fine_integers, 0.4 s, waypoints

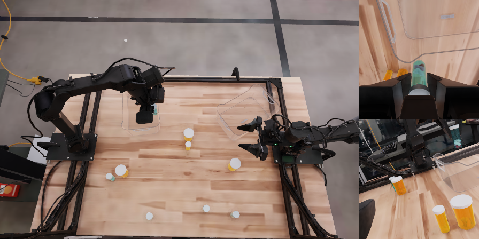R 0 -217 191, 7 100 -5, 94 -8 -32, 80. L 120 131 182, 0 -26 -97, 100 1 0, 23. Camera -302 8 1034, 40 1 -92, 2 -100 0
6,-21723,19111,-14268,-9560,-9967,7980,11984,13105,18153,20729,20965,-2755,2272

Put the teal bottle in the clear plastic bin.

6,-21723,19109,-14266,-9565,-9971,7980,17534,19412,12184,20757,20979,-2635,0
